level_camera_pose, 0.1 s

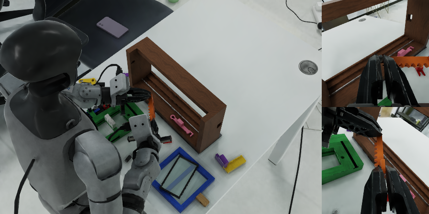R -25 947 572, 6 33 94, 94 -34 5, 5. L -40 939 655, 97 19 15, 12 17 -98, 6. Camera 1054, 0 84 55, 100 0 0
R494737393506533594594466505005 L490735414597519515512517402006

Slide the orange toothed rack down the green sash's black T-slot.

R494737393506533594594467505000 L490734414597519514511517402021
